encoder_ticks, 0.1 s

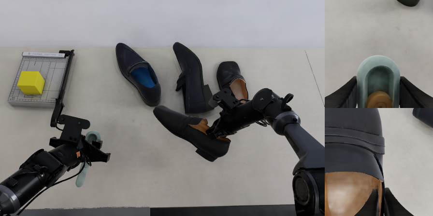R joints 3 95 -56 37 59 -55, 293 -187 123, 3 51 -86, 59 -70 -39, 5. L joints -29 67 -31 14 22 -23, 257 173 145, 55 -21 -81, -32 -95 3, 42. Camera -11 3 859, 47 -5 -88, -4 -100 4
2083,3125,1408,2471,2720,1419,5,1723,2812,1696,2211,2299,1787,42

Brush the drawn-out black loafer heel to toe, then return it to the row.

1986,3019,1403,2413,2770,1481,0,1723,2812,1696,2211,2299,1787,0
